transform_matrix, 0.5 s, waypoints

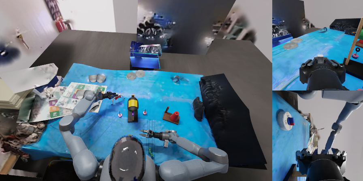R 322 -63 171, 9 100 0, 0 0 100, 88. L 730 201 152, 52 -74 -42, -82 -57 0, 20. Camera -56 -20 1242, 62 1 -79, 6 -100 3
right matrix: -0.996 -0.003 0.094 0.322 0.094 -0.004 0.996 -0.063 -0.003 1.000 0.004 0.171; gripper: 0.088
left matrix: 0.247 -0.820 0.517 0.730 -0.346 -0.573 -0.743 0.201 0.905 0.004 -0.425 0.152; gripper: 0.020

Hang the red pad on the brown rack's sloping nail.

right matrix: -0.974 0.146 0.173 0.318 0.160 -0.096 0.982 -0.066 0.160 0.985 0.071 0.169; gripper: 0.078
left matrix: 0.244 -0.819 0.520 0.719 -0.344 -0.574 -0.743 0.200 0.907 0.003 -0.422 0.187; gripper: 0.007
